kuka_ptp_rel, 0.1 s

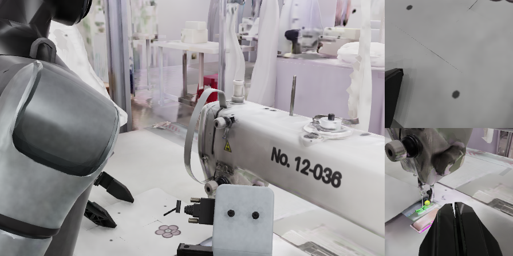R joints 18 -3 -33 -35 21 8 76, 183 -150 107, 71 70 -5, 70 -71 -1, 0. L joints 32 31 17 -46 -12 26 -47, 157 141 13, 58 -59 -57, -71 -70 1, 82. Camera -81 -429 345, 54 79 -29, 83 -56 0

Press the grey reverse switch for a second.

L: PTP_REL {A1 0.20, A2 0.16, A3 -1.05, A4 -0.63, A5 0.66, A6 0.04, A7 0.22}
